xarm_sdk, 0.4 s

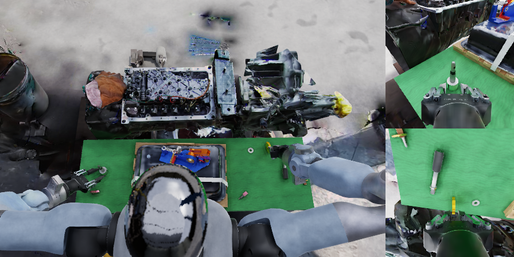R 399 -365 543, 49 14 -86, -28 96 0, 20. L 253 351 504, 57 -51 -64, -66 -75 0, 38. Camera -28 -38 1726, 38 1 -92, 6 -100 1
right.set_servo_cartesian([399.0, -364.8, 542.7, -179.8, 30.8, -163.7])
right.set_gripper_position(164)
left.set_servo_cartesian([252.8, 350.8, 504.4, 179.9, -49.9, -41.5])
left.set_gripper_position(314)

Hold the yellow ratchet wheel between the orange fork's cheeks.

right.set_servo_cartesian([402.3, -364.4, 534.5, -179.8, 30.6, -163.7])
right.set_gripper_position(165)
left.set_servo_cartesian([259.7, 347.1, 499.8, 180.2, -50.1, -41.8])
left.set_gripper_position(316)
